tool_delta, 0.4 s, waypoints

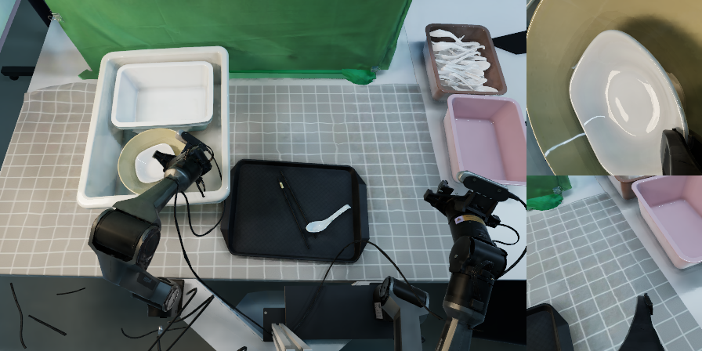R 435 668 236, 33 59 73, 91 0 -41, 53. L -260 859 369, -49 83 28, 76 56 -33, 4. Camera 943, 1 93 38, 100 -1 0

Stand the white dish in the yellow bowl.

R500500500500500500501 L498508505500500501515
